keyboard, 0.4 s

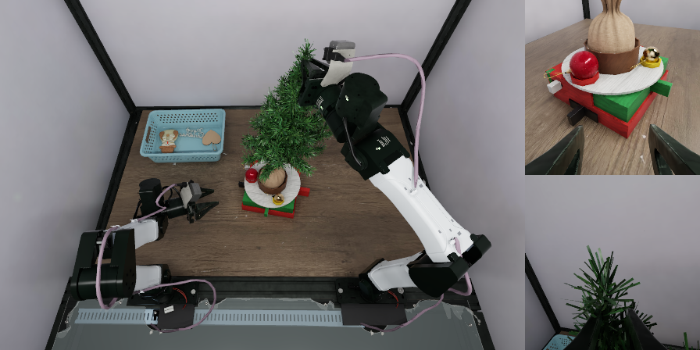R 88 421 536, -35 -7 93, 90 24 36, 18. L -175 828 427, 90 23 38, 39 0 -92, 43. Camera 952, -2 85 52, 100 2 0

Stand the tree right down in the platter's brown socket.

R> r3 s1 z39
